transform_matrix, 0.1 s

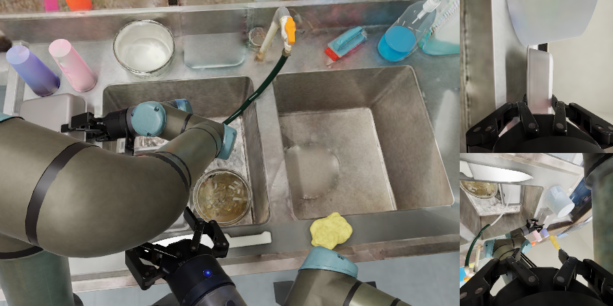R 240 146 620, 76 45 -47, -25 87 43, 88. L 524 409 358, 1 98 -22, 0 22 98, 56. Camera 163 59 1175, 31 -7 -95, -10 -99 4
right matrix: -0.603 -0.253 0.757 0.240 0.203 0.869 0.452 0.146 -0.772 0.426 -0.472 0.620; gripper: 0.088
left matrix: -1.000 -0.003 0.005 0.524 0.004 0.216 0.976 0.409 -0.004 0.976 -0.216 0.358; gripper: 0.056

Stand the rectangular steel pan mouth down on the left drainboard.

left matrix: -1.000 -0.003 0.004 0.524 0.003 0.216 0.976 0.409 -0.004 0.976 -0.216 0.354; gripper: 0.016
